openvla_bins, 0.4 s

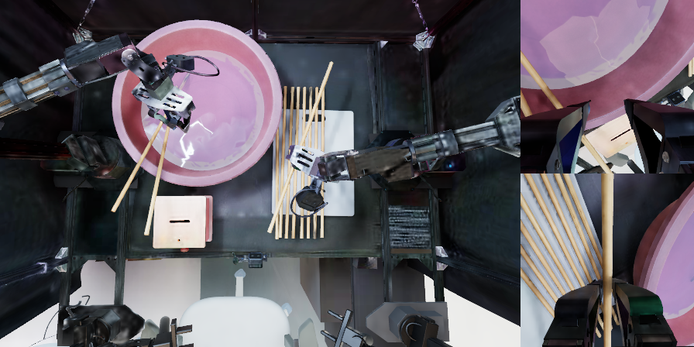R 97 -32 705, -40 -6 91, -85 -36 -39, 7. L -204 -117 648, 16 46 87, 87 35 -35, 30. Camera 862, 2 -9 -100

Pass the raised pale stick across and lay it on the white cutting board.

190 146 173 119 171 82 0 68 141 157 127 76 115 125
